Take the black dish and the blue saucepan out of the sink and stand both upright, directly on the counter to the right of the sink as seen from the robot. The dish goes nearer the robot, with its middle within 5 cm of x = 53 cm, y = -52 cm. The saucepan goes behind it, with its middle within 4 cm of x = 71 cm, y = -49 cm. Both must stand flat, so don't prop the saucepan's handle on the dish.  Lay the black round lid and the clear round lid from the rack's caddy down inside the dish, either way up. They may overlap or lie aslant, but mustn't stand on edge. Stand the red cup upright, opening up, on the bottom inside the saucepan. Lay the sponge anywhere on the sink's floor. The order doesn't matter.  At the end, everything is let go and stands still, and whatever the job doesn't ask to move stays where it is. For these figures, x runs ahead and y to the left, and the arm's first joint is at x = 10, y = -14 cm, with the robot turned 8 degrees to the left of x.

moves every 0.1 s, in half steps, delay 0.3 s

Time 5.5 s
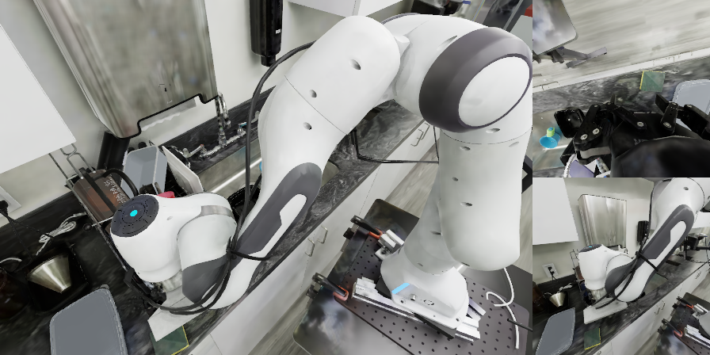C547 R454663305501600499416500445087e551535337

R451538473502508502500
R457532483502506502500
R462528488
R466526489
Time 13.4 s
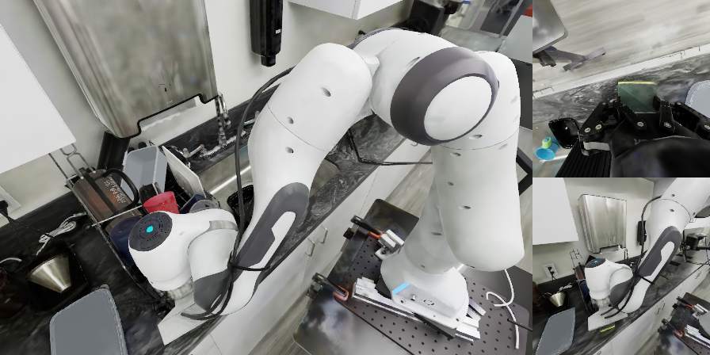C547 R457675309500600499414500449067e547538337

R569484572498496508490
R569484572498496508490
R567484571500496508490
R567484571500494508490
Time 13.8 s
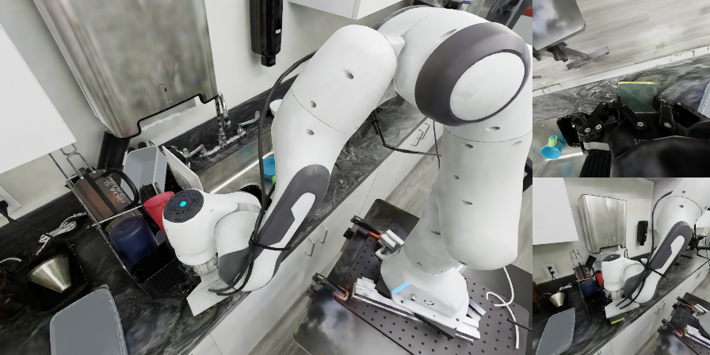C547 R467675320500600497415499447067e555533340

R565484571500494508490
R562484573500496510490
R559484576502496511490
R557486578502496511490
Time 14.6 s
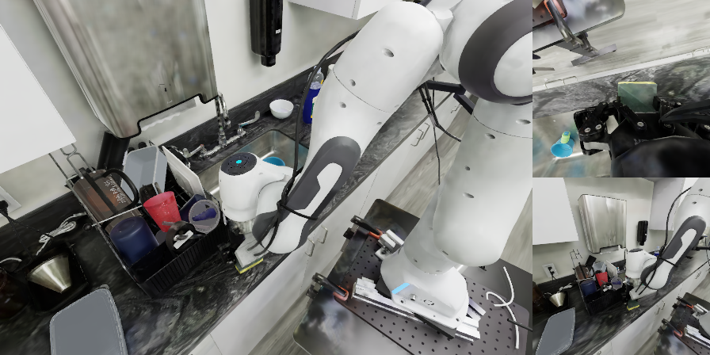C547 R487674342498600494417495444067e569526341

R546494583502496509490
R543494587502496509490
R542496591504496509490
R540498592505496507490
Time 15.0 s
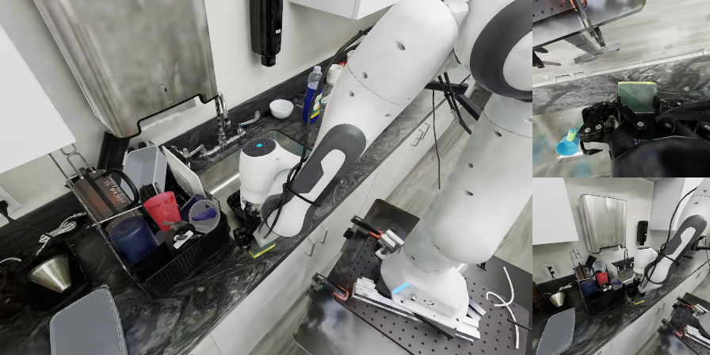C547 R495675353497600493419493442067e573524342

R538500592505496507490
R534500591503496507490
R531502593503496507490
R529506594503494507490
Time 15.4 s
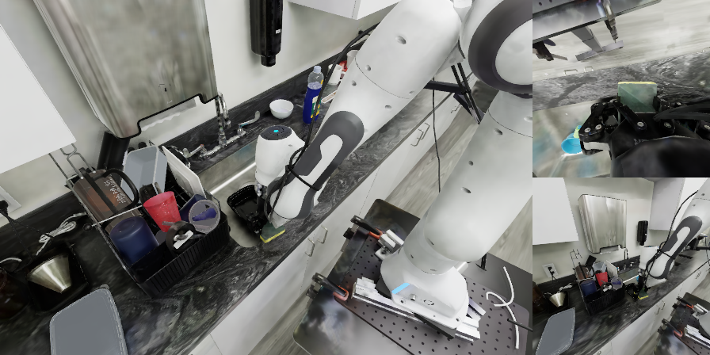C547 R502676366496600492420492441067e576523344

R527510596503494507490
R523516595503496507490
R516522597501496506490
R509524600501496506490
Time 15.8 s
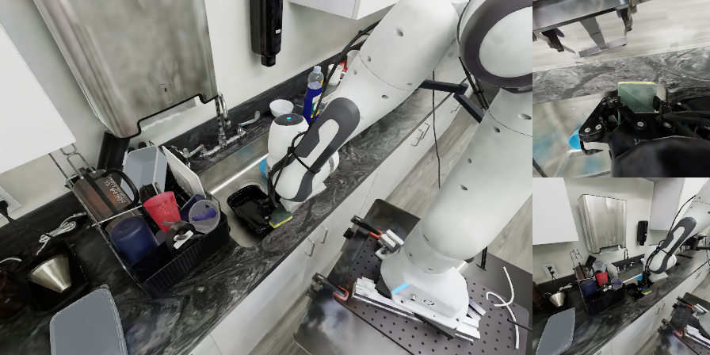C547 R509676379494599491421490439067e577524347

R505528603501496506490
R502530605501496504490
R500534604501496504490
R500536604501496504490
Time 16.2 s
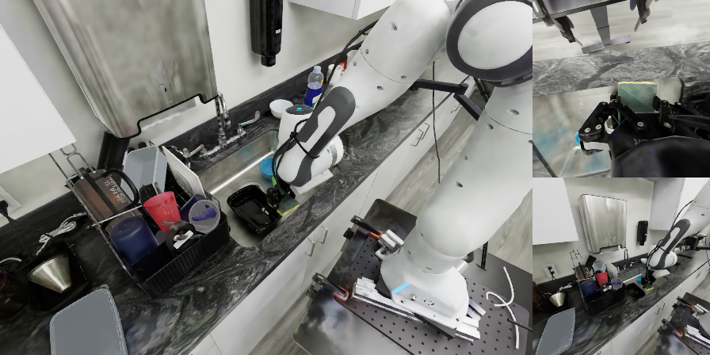C547 R514678391493599491423489438067e577525352

R500540604501494504490
R502544607499494504490
R504548605500494502490
R504554605500494502490
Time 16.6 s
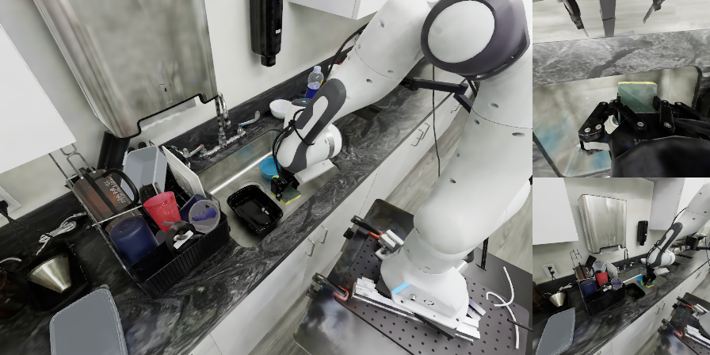C547 R517681404491599490424487437067e576528360

R505560601500492502490
R506564597500492502490
R507572593500492502490
R508578590500492500490
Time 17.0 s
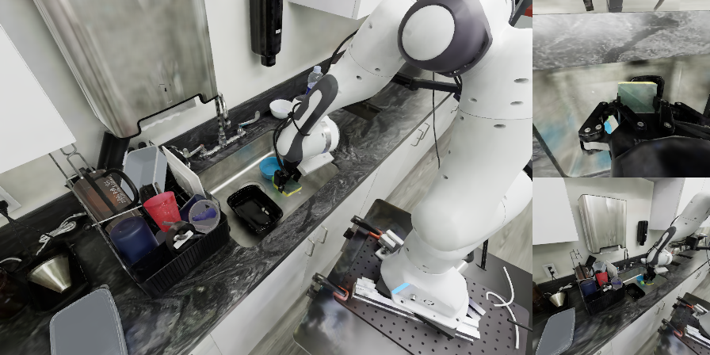C547 R519687417489599490425485436067e575533370

R505586581500492500490
R503594572500492500490
R498600559500492500490
R497602551502494500490
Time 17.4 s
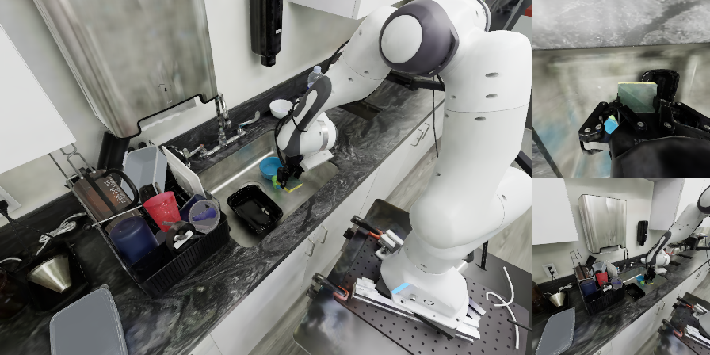C547 R522695428488599488427483434067e573540380

R493600541504494501490
R493592533506496501490
R494570529506496501490
R494558527506496499490
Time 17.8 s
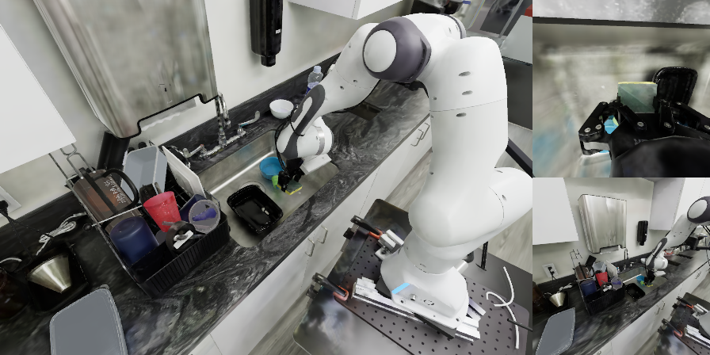C547 R523707433488598485428481433067e571549389

R497550526506496499490
R497544526506496499490
R497542524506498499490
R499538524506498499490
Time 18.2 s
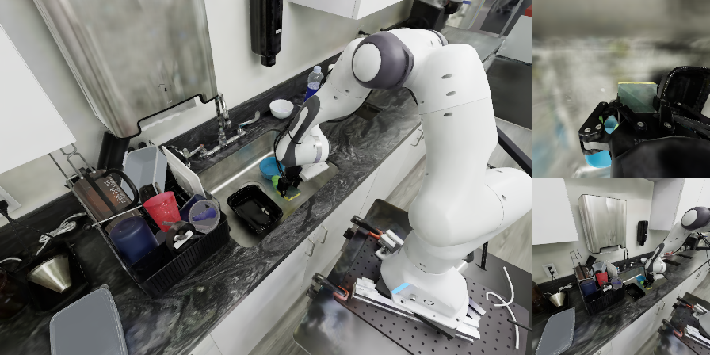C547 R522717434487598485429480433067e570557395

R499536524506498499490
R499532522508496500490
R499532522508496500490
R502534521506496499490
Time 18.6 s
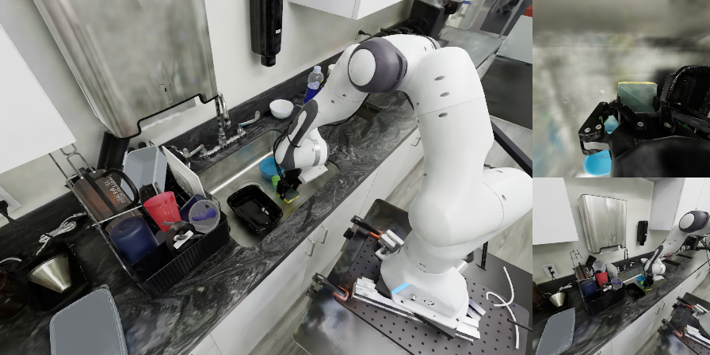C547 R522721434487598484429480433067e569560397

R500528520506498499490
R499524522506498499490
R501518523506498499490
R501514523506496499490
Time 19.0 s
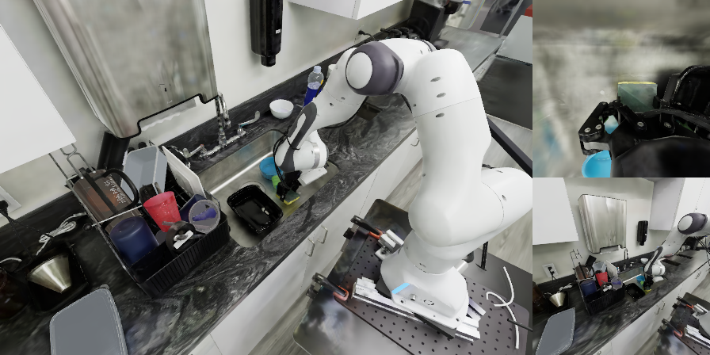C547 R522723435487598484429480433067e568563398

R502514521507496497490
R502514519507496497490
R501512516506498499490
R500510510
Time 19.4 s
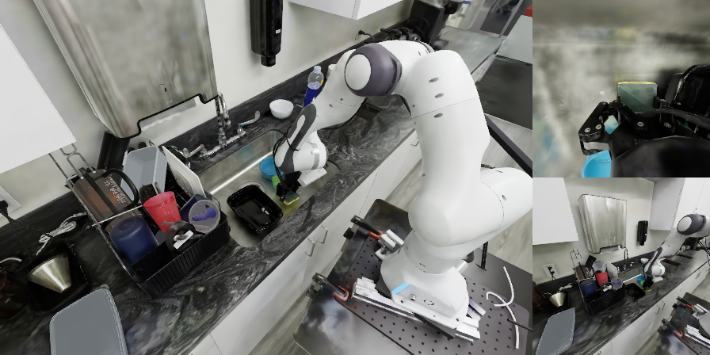C547 R522724435487598485429480433067e568564398

R497506503
hold
hold
hold
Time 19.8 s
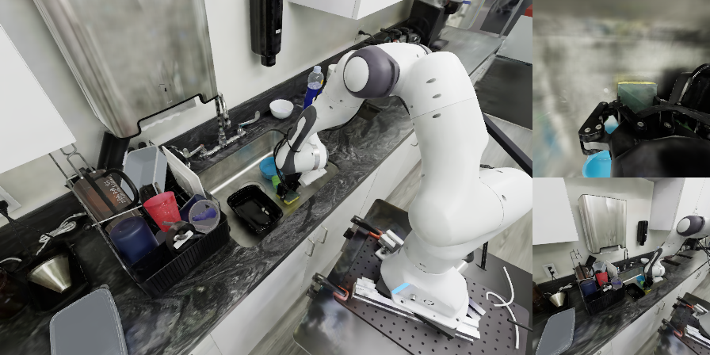C547 R522726437487598487430482431067e568565399

hold
hold
hold
hold
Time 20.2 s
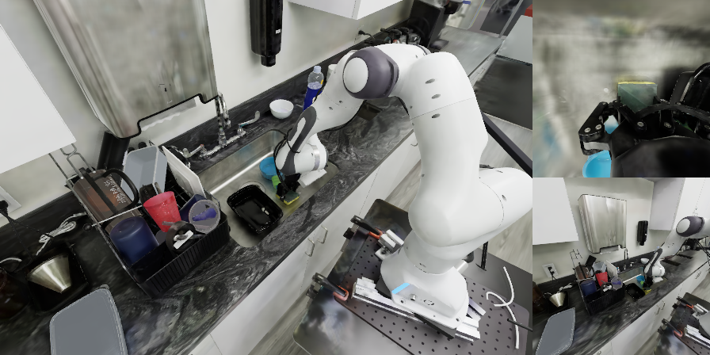C547 R522726438487598487430482431067e568566399

hold
R502496500
R504496501
R504496501500500498521
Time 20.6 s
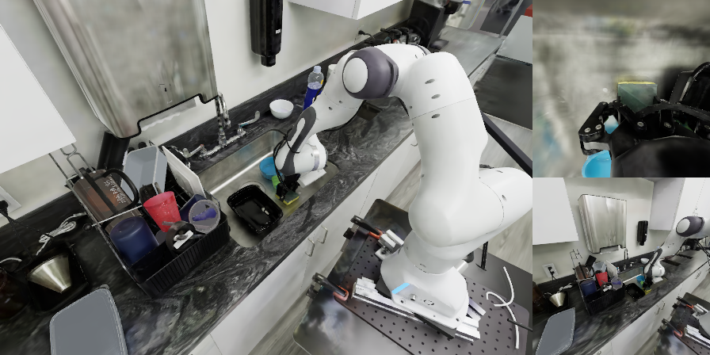C547 R521726437487598487430482431067e568566399

R502496500500500500521
R500496498500500500521
R500496498500500500515
R500496498500500500507
hold
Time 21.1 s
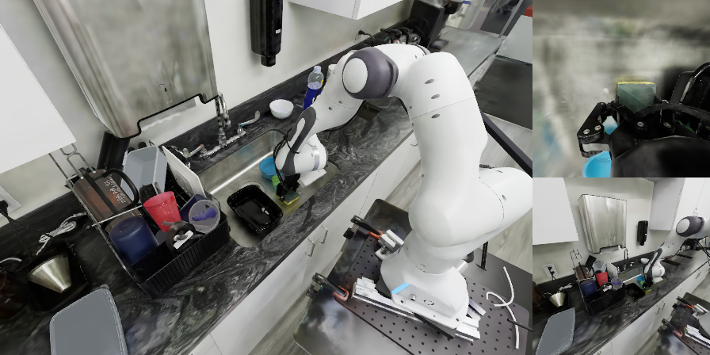C547 R522726437488598487430482431076e568566399

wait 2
R503500497
R503500497
R503500497
hold
R500476498
R500454500
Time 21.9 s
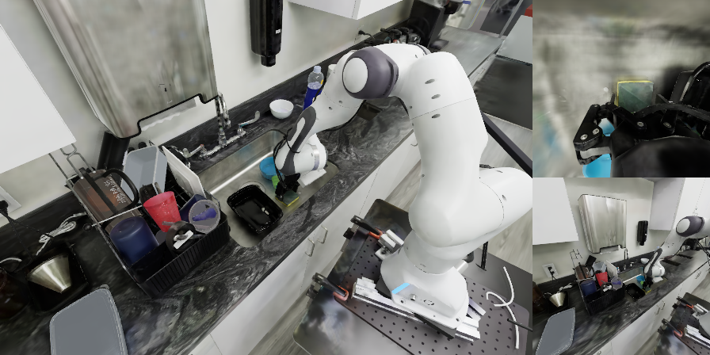C547 R522726438488598488430483431087e568565399

R494426499495504505460
R487404493490506510460
R467406481482508517460
R452416474477510522465
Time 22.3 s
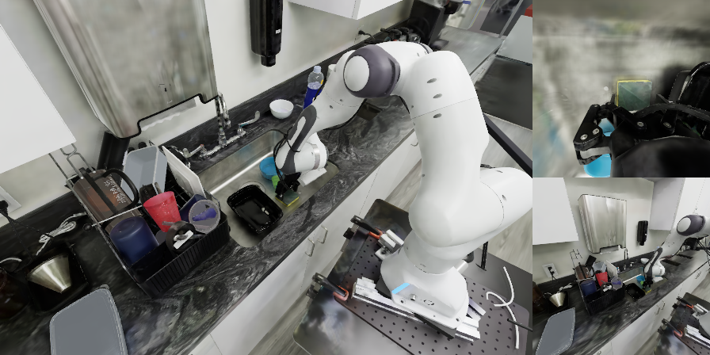C547 R522723438488599488430483431086e568563398

R443440470477508522474
R441462469479506522483
R454480476482502517492
R455492480484502517500
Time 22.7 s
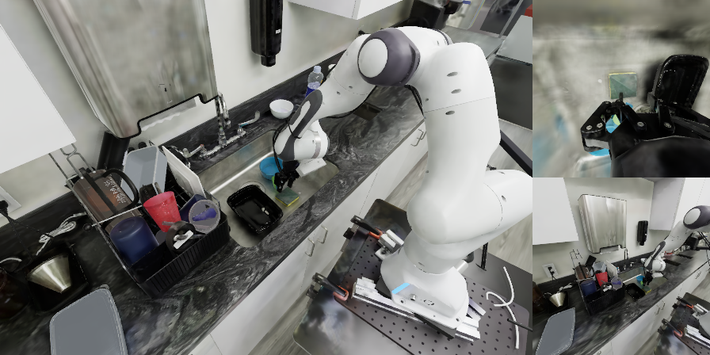C547 R517711437481597484427475436053e573556396

R458498485486502516500
R457502489486502517500
R461510492486500516500
R466516495489500514500
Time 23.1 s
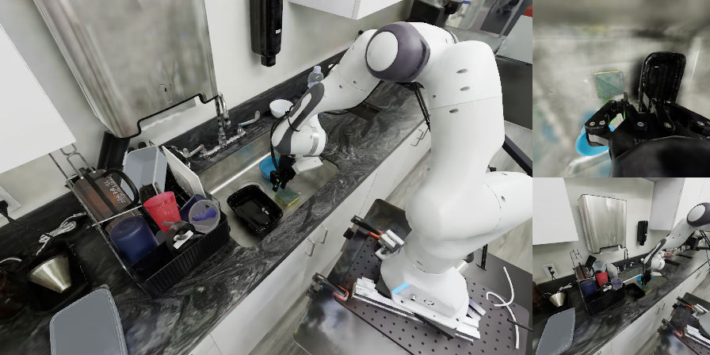C547 R511707433475595479427467440040e576555396

R469520500489500512500
R471520502491500512500
R471520504491498512500
R470522506494498511500
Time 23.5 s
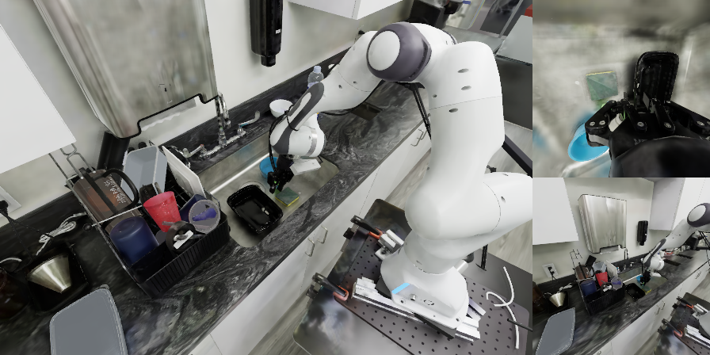C547 R508708431472593477427464442040e577556397

R472518506494500511500
R474514509496500511500
R476510509496500511500
R477506511496500509500
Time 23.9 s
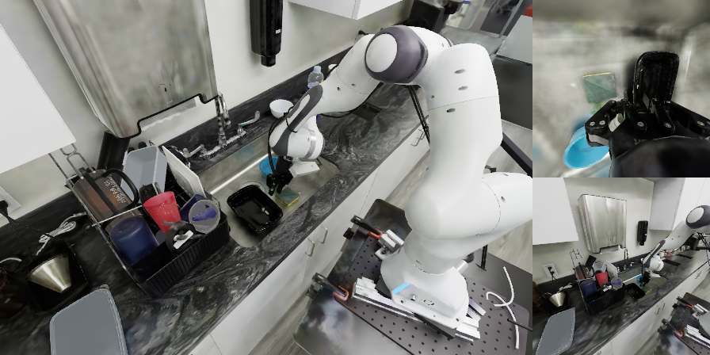C547 R507710430471593475428462442040e577558398

R479506512496500509500
R479506512496500509500
R481506510496498509500
R489506506497498505500
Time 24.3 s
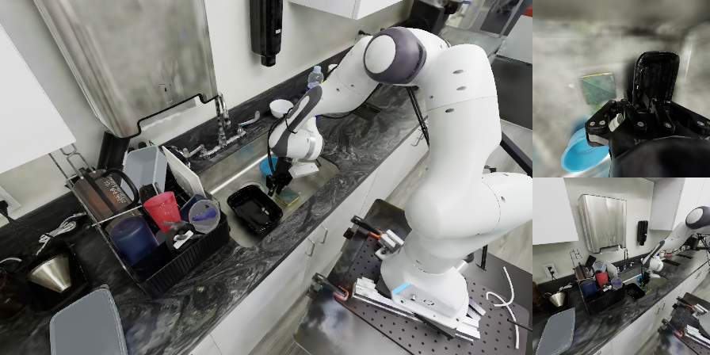C547 R507711429471592475428461443040e577559399

R493504503
hold
R499498496
R501496496
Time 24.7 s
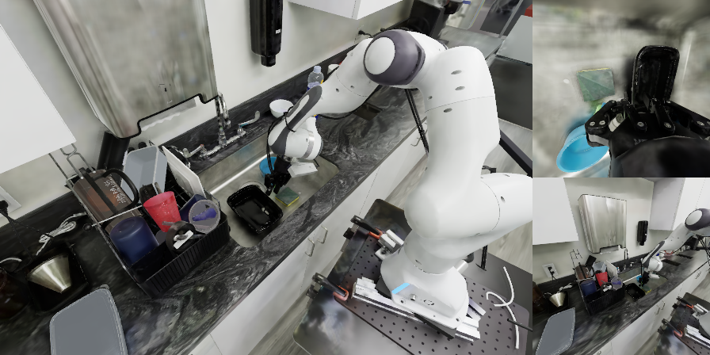C547 R504712431467591474429458443040e577561400

R503496497
R504496499
R504496499
R504496499
